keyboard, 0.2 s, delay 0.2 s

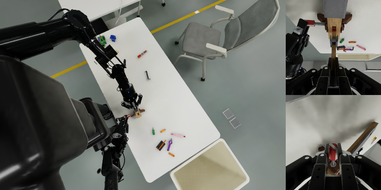R -116 798 32, 17 70 70, -35 -62 70, 17. L -41 688 74, 31 66 -69, 90 2 43, 11. Camera 846, 0 97 23, 100 0 0

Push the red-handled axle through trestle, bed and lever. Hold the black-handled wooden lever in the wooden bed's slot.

R> d3 w2 k1 x14 L> a2 f1 w5 k2 l1 x11
